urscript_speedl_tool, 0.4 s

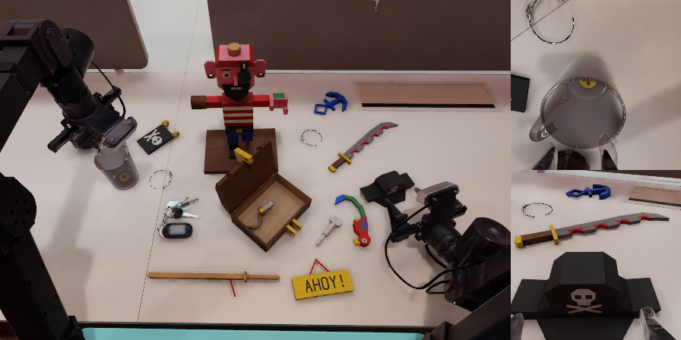R 320 648 344, -33 27 90, 94 -1 34, 73. L -319 541 422, 0 100 0, -51 0 -86, 28. Camera 690, -1 84 54, 100 1 0

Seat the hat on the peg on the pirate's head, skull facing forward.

speedl(in_tool([0.000, -0.001, 0.083, 0.01, 0.01, 0.02]), a=5) # right
rq_move(41) # right
speedl(in_tool([-0.002, 0.000, 0.000, 0.00, 0.00, 0.00]), a=5) # left
rq_move(175) # left
